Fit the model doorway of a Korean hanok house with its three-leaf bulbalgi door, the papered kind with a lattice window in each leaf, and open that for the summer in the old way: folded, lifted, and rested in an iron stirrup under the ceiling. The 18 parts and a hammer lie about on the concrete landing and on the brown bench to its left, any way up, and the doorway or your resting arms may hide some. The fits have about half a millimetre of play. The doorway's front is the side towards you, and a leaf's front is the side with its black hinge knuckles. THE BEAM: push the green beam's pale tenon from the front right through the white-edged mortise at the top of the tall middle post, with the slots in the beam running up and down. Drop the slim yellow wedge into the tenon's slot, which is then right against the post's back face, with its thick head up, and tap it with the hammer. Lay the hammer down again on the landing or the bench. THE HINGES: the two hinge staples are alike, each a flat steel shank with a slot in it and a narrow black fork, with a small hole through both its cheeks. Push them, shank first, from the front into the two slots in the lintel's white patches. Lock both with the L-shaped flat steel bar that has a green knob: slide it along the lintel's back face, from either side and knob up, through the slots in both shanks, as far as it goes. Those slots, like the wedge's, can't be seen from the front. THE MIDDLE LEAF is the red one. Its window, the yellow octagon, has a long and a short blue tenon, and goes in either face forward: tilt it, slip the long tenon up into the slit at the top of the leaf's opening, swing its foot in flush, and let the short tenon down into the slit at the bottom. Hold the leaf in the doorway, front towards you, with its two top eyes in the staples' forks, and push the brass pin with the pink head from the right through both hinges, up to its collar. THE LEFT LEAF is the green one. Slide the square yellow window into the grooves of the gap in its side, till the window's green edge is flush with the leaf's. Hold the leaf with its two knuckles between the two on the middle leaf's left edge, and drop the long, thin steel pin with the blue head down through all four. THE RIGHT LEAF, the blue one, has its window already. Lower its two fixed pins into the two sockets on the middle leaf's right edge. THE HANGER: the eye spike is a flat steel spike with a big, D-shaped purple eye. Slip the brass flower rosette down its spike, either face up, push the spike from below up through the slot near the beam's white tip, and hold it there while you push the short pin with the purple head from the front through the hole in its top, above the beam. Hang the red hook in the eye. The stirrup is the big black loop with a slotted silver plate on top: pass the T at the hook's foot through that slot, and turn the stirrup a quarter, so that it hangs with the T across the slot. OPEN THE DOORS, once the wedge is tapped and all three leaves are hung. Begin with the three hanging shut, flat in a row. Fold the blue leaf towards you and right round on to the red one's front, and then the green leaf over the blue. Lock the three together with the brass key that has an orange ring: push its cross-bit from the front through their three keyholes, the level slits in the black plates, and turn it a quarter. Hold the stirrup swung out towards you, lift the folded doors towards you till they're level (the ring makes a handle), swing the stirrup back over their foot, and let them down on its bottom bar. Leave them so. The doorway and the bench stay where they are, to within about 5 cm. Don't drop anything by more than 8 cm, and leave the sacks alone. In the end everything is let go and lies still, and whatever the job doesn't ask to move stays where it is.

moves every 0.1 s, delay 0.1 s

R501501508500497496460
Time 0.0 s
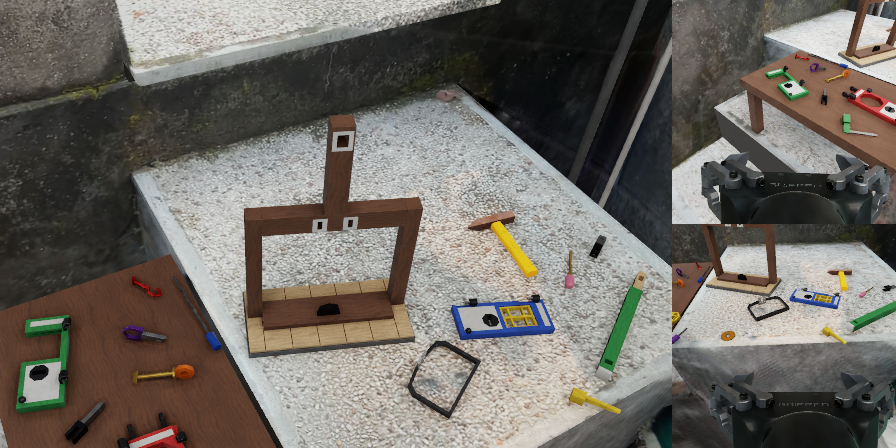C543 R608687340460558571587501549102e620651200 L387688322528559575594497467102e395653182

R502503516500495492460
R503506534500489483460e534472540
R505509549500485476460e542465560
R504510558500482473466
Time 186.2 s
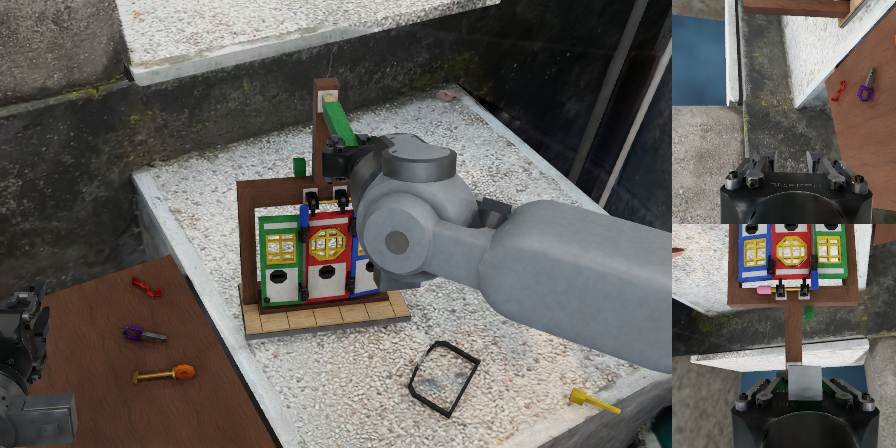C543 R509627426483541590402501481020e602588316 L422672396493533594503594467036e406566286

R501500497
R501500498
hold
hold
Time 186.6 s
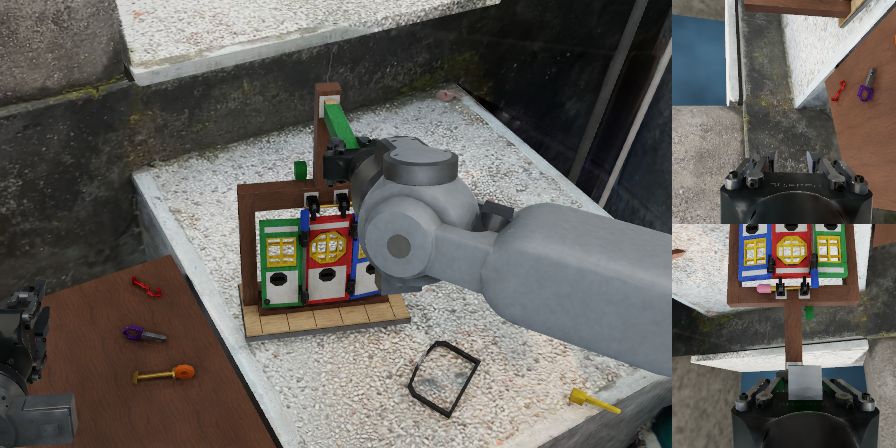C543 R509627425483541590402501481020e603588316 L422672396493533594503594467036e406566286

hold
hold
hold
R500499502
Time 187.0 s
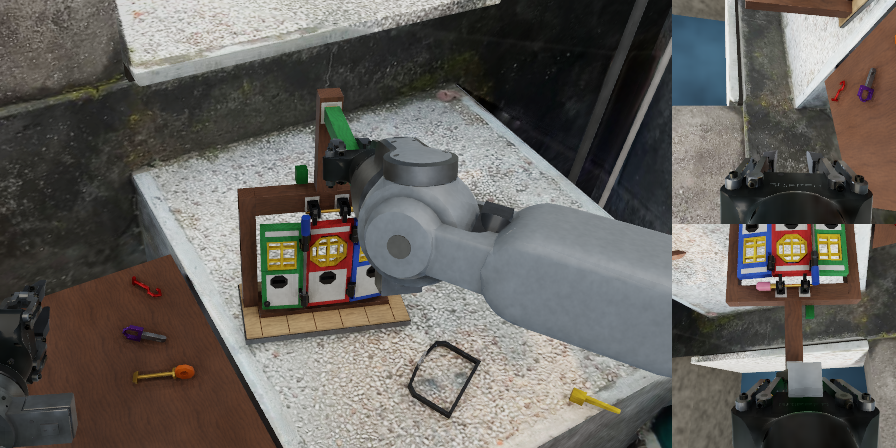C543 R510627425483541590402501481020e603588316 L422672396493533594503594467036e406566286

R500499504
R499500509
R498501513
R498500511
R499500508
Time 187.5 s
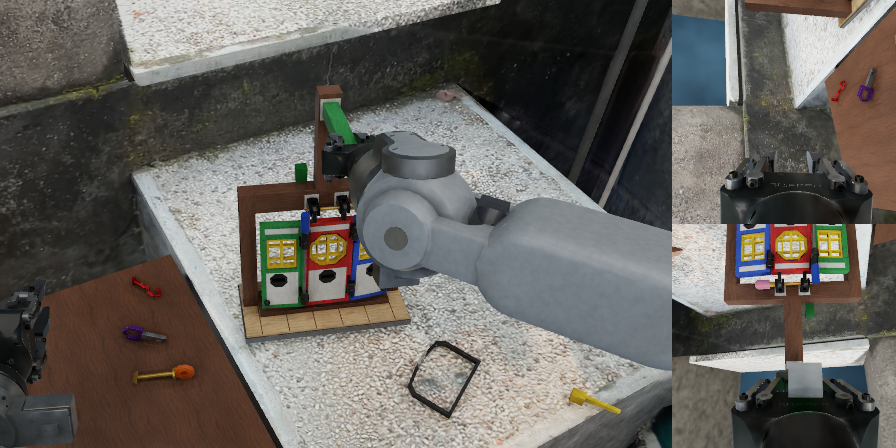C543 R509627427482541590402500481020e602588317 L422672396493533594503594467036e406566286

R500501505
R501500503
hold
hold
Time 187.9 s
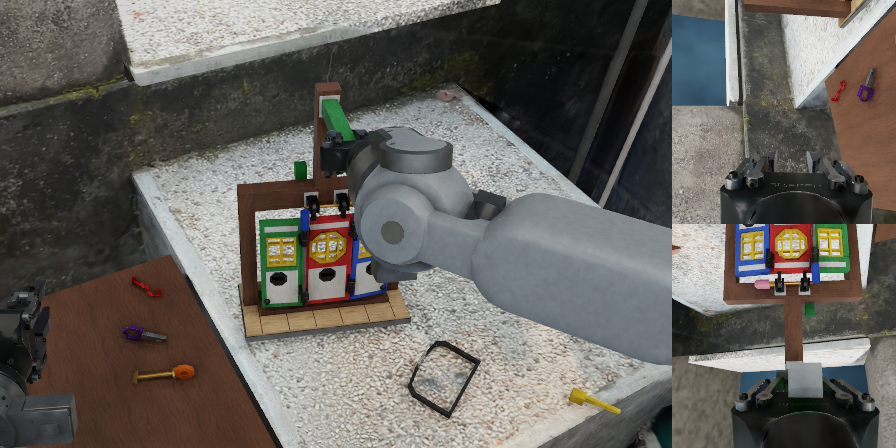C543 R509627429482541590402500481020e601589318 L422672396493533594503594467036e406566286

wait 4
R500501504
R499501506
R499501507
R500501504
R500501504
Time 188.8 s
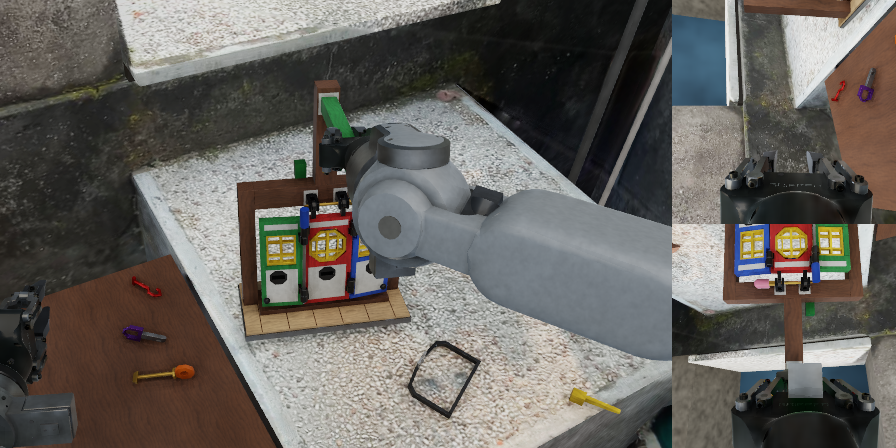C543 R508627430483541590402500481020e600589318 L422672396493533594503594467036e406566286

R500502506
R499502507
R500503505
R500503502
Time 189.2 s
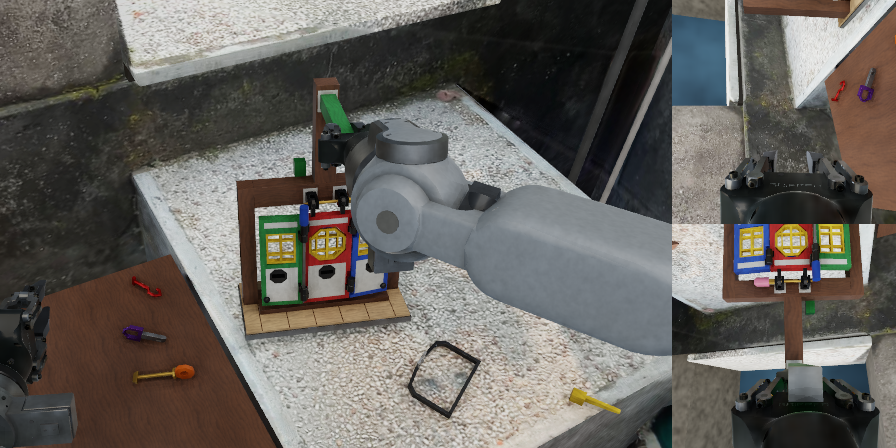C543 R508627432483540590402500481020e599589319 L422672396493533594503594467036e406566286

R501503501
R501503501
R500503501
R500503501
R500503501
R500503501
R500503501
R500503503
R499503505
R499503506
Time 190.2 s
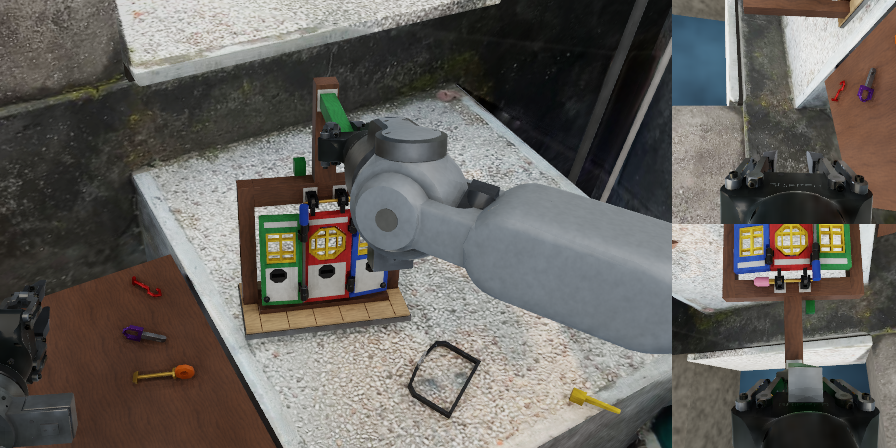C543 R508627432483540590402500481020e599589319 L422672396493533594503594467036e406566286

R499503506
R499503506
R499503506
R500503504
